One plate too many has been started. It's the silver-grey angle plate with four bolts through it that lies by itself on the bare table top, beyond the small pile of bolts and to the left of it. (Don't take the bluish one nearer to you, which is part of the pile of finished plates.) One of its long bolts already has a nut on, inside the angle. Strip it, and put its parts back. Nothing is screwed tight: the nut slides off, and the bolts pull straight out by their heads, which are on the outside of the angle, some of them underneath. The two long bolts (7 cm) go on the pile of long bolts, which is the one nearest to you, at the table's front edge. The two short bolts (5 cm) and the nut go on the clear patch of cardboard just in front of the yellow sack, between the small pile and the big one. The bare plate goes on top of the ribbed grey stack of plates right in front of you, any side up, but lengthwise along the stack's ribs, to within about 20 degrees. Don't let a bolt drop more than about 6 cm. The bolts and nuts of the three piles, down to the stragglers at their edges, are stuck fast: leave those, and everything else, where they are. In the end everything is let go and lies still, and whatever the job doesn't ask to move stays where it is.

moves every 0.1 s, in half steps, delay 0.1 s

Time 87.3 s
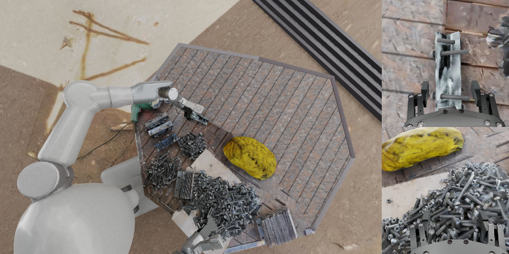C584 R539698163571556543552501414070e434692091 L506728296552582476458500409061e405637289

L515532491
L514530493
L513524495
L509516495
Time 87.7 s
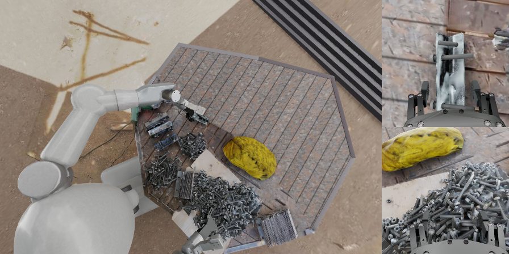C584 R539698163571556543552501414070e434692091 L509734295552582476458500409061e410640287

L507512494
L506510496
L507510494
L506510496
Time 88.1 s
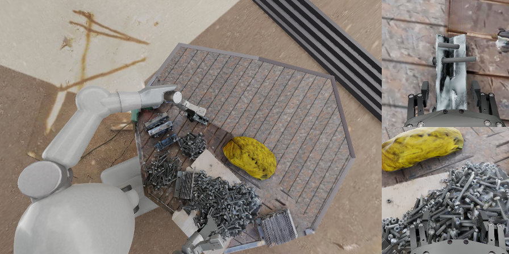C584 R539698163571556543552501414070e434692091 L510737295552582476458500409061e412642286

L507510494
L506510496
L504506495
hold
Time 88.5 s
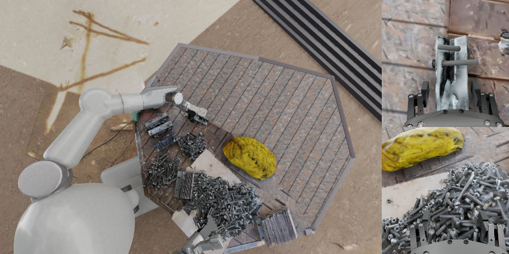C584 R539698163571556543552501414070e434692091 L511739294552582476458500409061e414644285

hold
hold
hold
L500498500498502499460
L500498500500502500460
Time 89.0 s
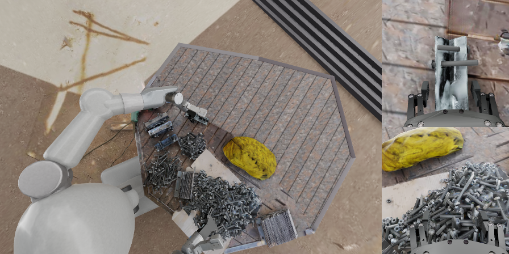C584 R539698163571556543552501414070e434692091 L511739294552582476458500409055e414644284

L499500502500500500460
L500500500500500500460
L500500500500500500460
L499500502500500500460
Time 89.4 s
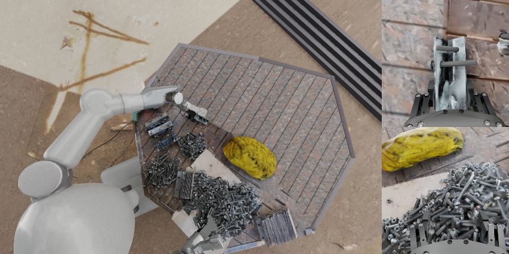C584 R539698163571556543552501414070e434692091 L512739294552582475457499410044e414644284

hold
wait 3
L500498500508500497490
L499496497516500494490
L495494496524500491490
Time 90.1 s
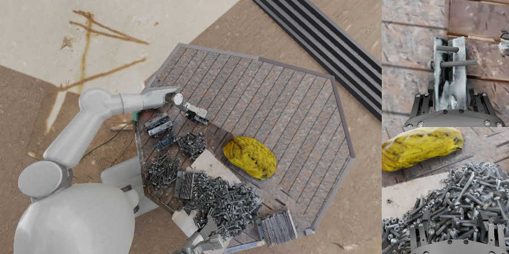C584 R539698163571556543552501414070e434692091 L512738294554582478458504409044e412643285

L493492495528500486490
L492492492531500485490
L492492492530500487490
L491492490530502487490
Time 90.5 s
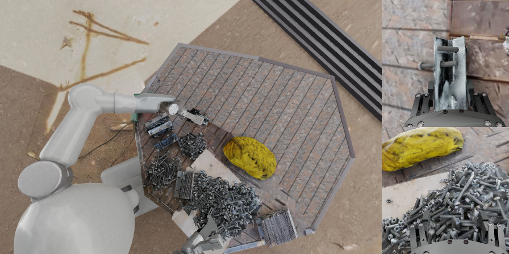C584 R539698163571556543552501414070e434692091 L512737293562579496460527412044e405641289

L493492490530502487490
L494494489530500487490
L494494489531500485490
L493496486530502487490
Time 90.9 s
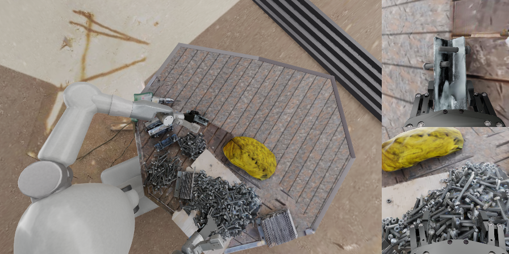C584 R539698163571556543552501414070e434692091 L511735292570571513464550421044e402641290

L491496485529502489490
L493494486522502490490
L495492482517502492490
L494484484511500494490
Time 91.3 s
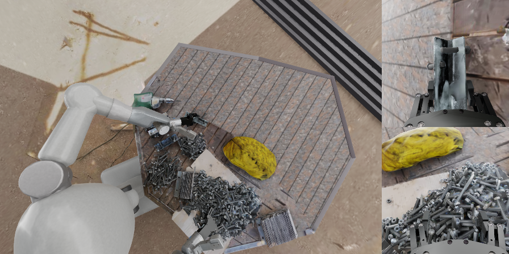C584 R539698163571556543552501414070e434692091 L510734290575561525468567433044e401643289

L496480481506500496490
L498484490
L503490499
L505490504
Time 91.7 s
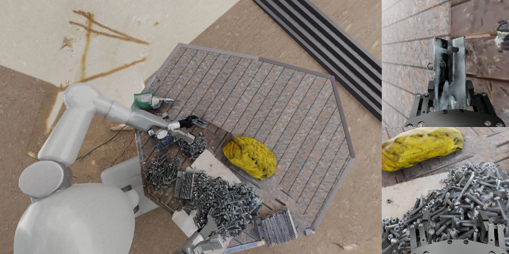C584 R539698163571556543552501414070e434692091 L508732287576559528469570435044e400643290

L505490504
L505492504
L503492503
L504492502
L504492502
L504492502
L504492502
L504492502
L504494502
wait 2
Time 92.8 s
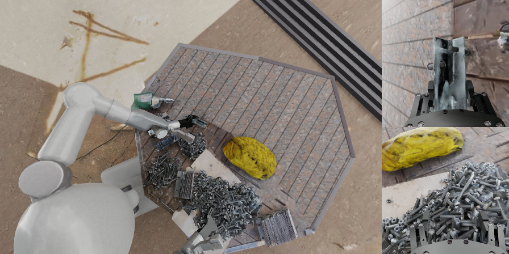C584 R539698163571556543552501414070e434692091 L509731288576558528470570435044e400643290

hold
R489500510500490500460 L500496500509500495490
R478500521500480500460 L501494498517500492490
R465502530500470500472 L496500489521502492490
R455502537500464500491 L496498489524502491490
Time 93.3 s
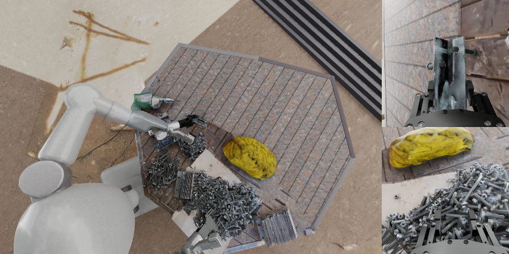C584 R537698166568555549558501418039e435691088 L509729289578553532473576440044e400644289

R453502536498462499500e532456429 L495490491518502495490
R453502538499462497500e539452432 L495480491512502497490
R456506535499462497500 L497460492517500492490
R455504537498460499500 L496448494523500488490
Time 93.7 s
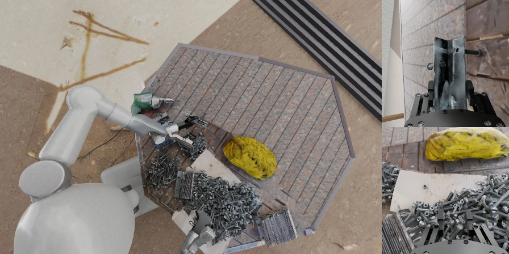C584 R527698174553554566577502437030e440683075 L509726288581544538477584452044e401645289

R455502537498460499500 L492444483525506487490
R457500538501462498500 L486444478527512488490
R457502538501462498500 L481462474521524492490
R457502538498462499500 L477482472515532496490
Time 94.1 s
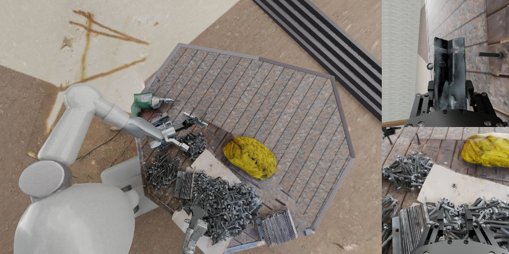C584 R515698184529554579594502465030e449675069 L507713284588527539484595472044e399644290

R457500538498462499500 L473496477512534499490
R459498539501460498500 L474500475509536500490
R459498539501462498500 L473502477508536501490
R461498539501462498500 L474502480508536501490
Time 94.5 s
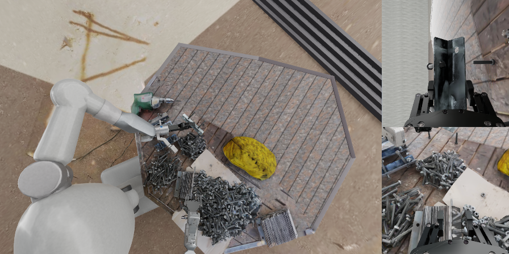C584 R505699192505554584600502493030e459672070 L503711277596522516480597484044e392639292

R458496540502462496500 L475500482508534501490e459490504
R460496541502462496500 L475500482508534501490e460494502
R457496542501460498500 L472502483506534501490
R457496542503462499500 L473506482508534501490
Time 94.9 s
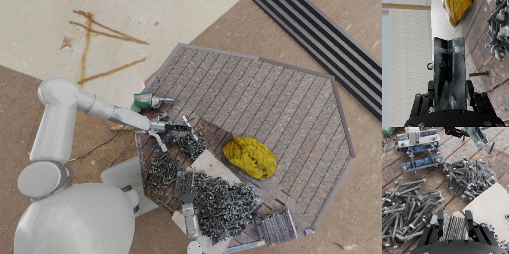C584 R496699198484554583598501518030e466671075 L499710271597522493478597495044e385636293

R456498546503464499500 L476502481509534500490
R455502548501462498500 L477502479509536500490
R458508551501472498500 L478500480509536500490e487504499
R464516552501482498500 L478500480506534501490e489506500
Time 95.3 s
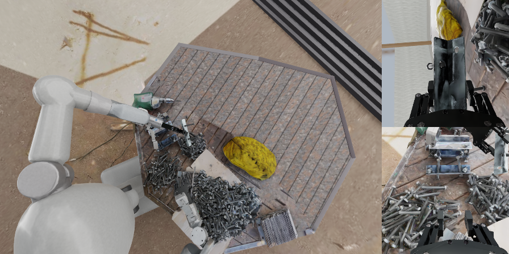C584 R485700208461553575589500546030e475673088 L493711264591523465478597508044e383634293

R466524546502488501500 L475502482506534501490
R472526542e510504531 L475504478508536501490
R485516524e510496513 L480500476509536500490
R495504507 L481498474507536499490
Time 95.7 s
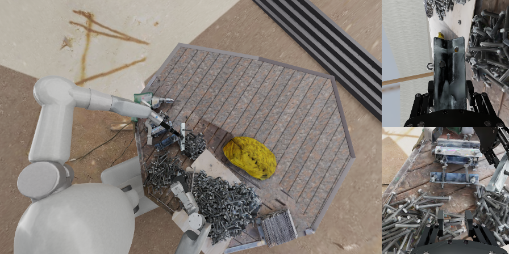C584 R479704217456552573585500552030e477675096 L487711259578526443482596519044e384634293

L480500476507536499490
L480500476507536499490
L479500473508536501490e525506498
L479500473508536501490e528506497
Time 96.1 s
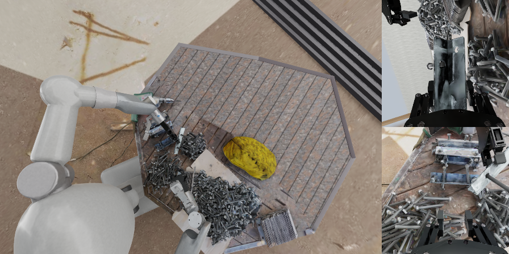C584 R479705217456553573585500552030e478674096 L482711253560529425489595529044e390634293

L481498474505536498490
L481500474506534501490
Re509490495 L492500483504520500490
Re509490495 L493498486503516499490
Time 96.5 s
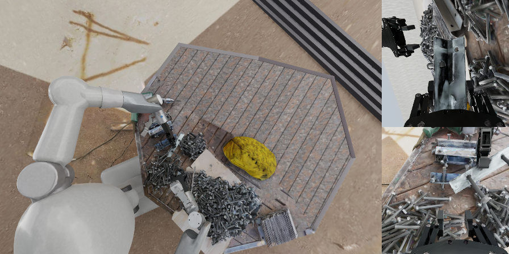C584 R479704217456552573585500552030e478674096 L478711248540533415497594535044e396634292

L489500486504520500490
L491500485504518502490
L494500489502514501490
L494500493502508501490
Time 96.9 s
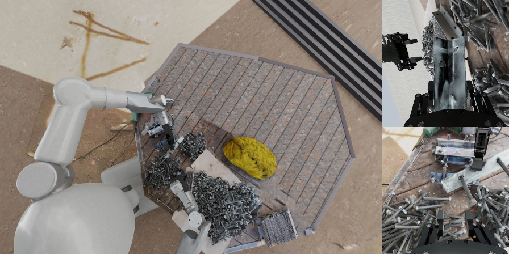C584 R479705217456552573585500552030e479673095 L476710245529535411502593538044e400634291

L496500494502508501490e503506499
L492500492502512501490e505508498
L493500490500512500490
L494500489502510501490
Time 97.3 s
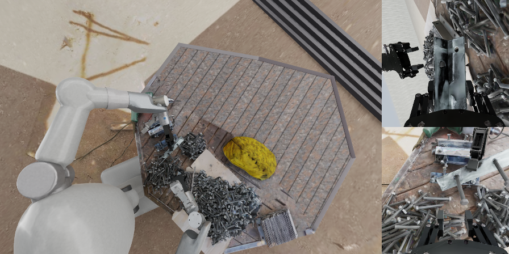C584 R479705217456552573585500552030e479673095 L474710244523537410505592539044e401634291

L497502492
hold
hold
hold
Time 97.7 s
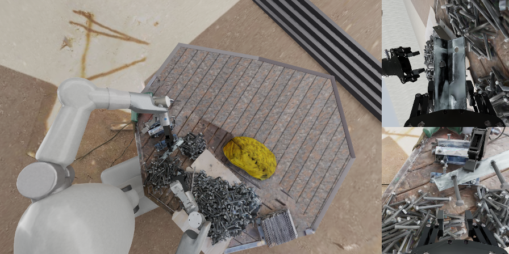C584 R479705217456552573585500552030e479673096 L474710243519538409507592540044e403634291

R502504510502494501500
R504510519503486503500
R499514526503484503500
R499514528502488501500
R494512524502490501500
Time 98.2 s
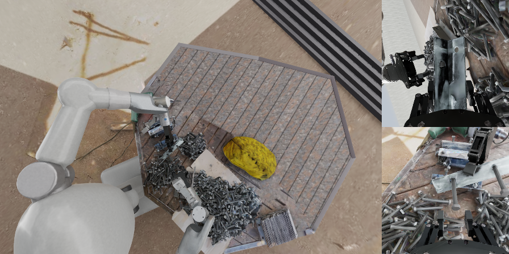C584 R480707221449550570581500559030e481673101 L474710242519538409506592540044e403634291

R496506514502494501500e517486516
R494506508e515484505
R497508507
R491508509
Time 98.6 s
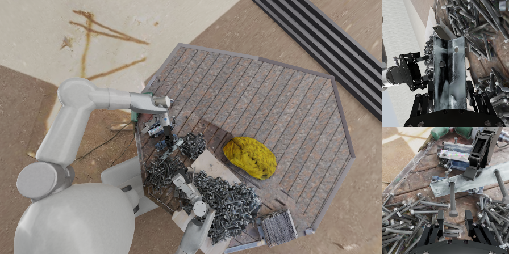C584 R479708224446549568579500562030e483671105 L474710242519538409506592539044e403634290

R491508511
R491508511
R490508509
R494504504e505494502
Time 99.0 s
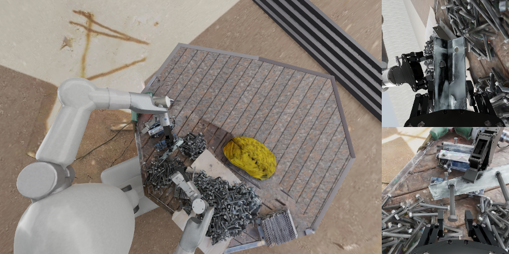C584 R477710226446549568579500562030e483672107 L474710242519538409506592539044e403634290

R497502501e506492501
hold
hold
hold
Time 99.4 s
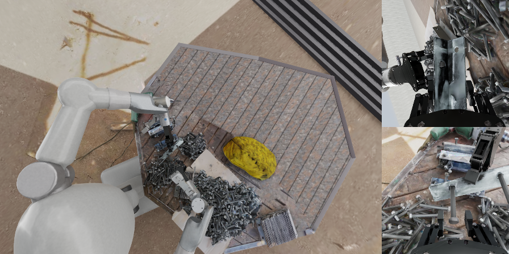C584 R477710226446549568579500562030e484671107 L474710242519538409506592539044e403634290

R500500500500500500470
R500500500500500500470
R500500500500500500482
R500500500500500500487
